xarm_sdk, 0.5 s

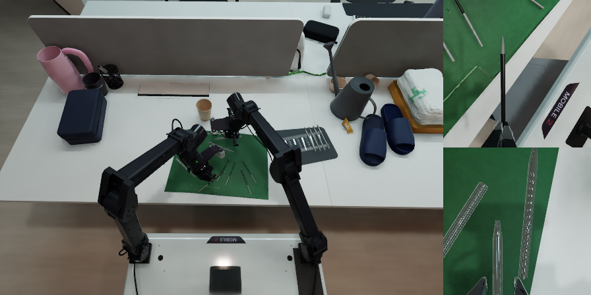R 490 -4 46, 14 40 -91, 97 14 20, 23. L 240 54 114, -26 -45 -85, -67 -56 50, 2. Camera -102 11 958, 49 0 -87, 0 -100 0
right.set_servo_cartesian([489.6, -3.7, 46.4, 167.3, -21.5, 102.8])
right.set_gripper_position(225)
left.set_servo_cartesian([240.3, 54.1, 114.1, 149.8, -9.0, -45.0])
left.set_gripper_position(20)

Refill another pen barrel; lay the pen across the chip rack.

right.set_servo_cartesian([490.7, 0.2, 13.0, 168.8, -19.0, 100.4])
left.set_servo_cartesian([240.4, 54.2, 114.0, 149.9, -8.9, -45.1])
left.set_gripper_position(0)
